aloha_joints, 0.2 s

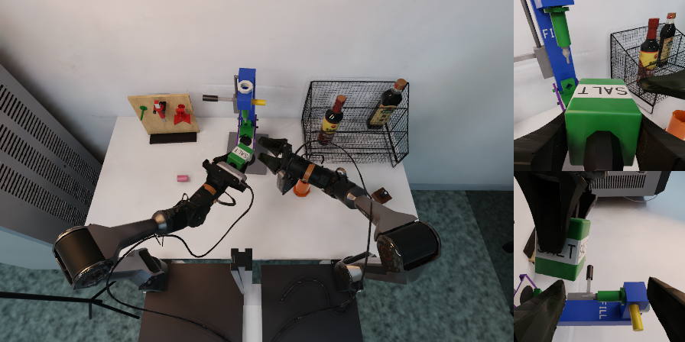R joints 19 83 -36 -53 -56 -56, 303 -30 292, 50 87 0, -1 1 100, 80. L joints -49 78 -31 -28 -34 23, 297 43 241, 83 -52 -22, -54 -83 -10, 50. Camera -110 0 965, 46 -2 -89, 0 -100 2
[-0.862, 1.355, -0.534, -0.495, -0.590, 0.401, 0.50, 0.328, 1.449, -0.633, -0.917, -0.977, -0.977, 0.80]

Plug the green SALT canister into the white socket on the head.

[-0.887, 1.369, -0.560, -0.501, -0.714, 0.365, 0.36, 0.328, 1.449, -0.633, -0.917, -0.977, -0.977, 0.80]
